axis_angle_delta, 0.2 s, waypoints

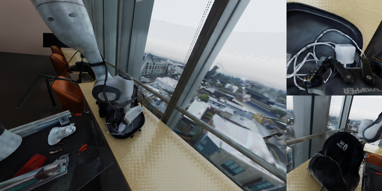R 483 -109 55, -1 0 -100, -91 -40 1, 56. Camera 315 -433 522, 60 63 -49, 78 -58 21

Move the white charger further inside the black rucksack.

position: 0.3 0.1 -0.2; rotation: -0.21 -0.92 0.33 0.6; gripper: 1.6
